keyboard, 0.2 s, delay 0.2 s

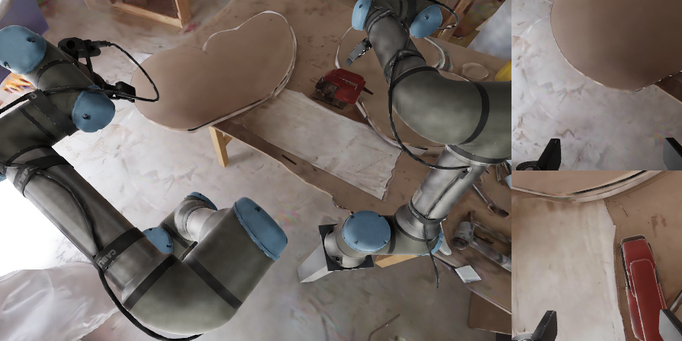R 349 693 821, -37 92 7, 64 21 74, 87. L -400 560 513, -1 89 47, 99 -4 10, 88. Camera 965, -2 89 46, 100 2 0

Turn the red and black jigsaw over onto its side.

R> d9 f18 w12 q2 j2
